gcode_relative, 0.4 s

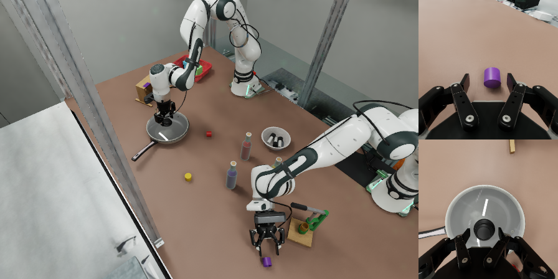R 606 -504 86, 0 1 -100, -96 -27 -1, 77. L 650 357 45, 47 72 -51, 83 -55 -1, 67. Camera 1019 443 1100, -39 -52 -76, -80 61 0

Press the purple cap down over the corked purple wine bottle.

T1 G91 G1 X-2.2 Y3.4 Z29.7 A-0.1 B-0.3 C0.4 S74.8
T2 G91 G1 X3.9 Y7.0 Z-10.5 A-0.2 B0.1 C0.1 S66.3
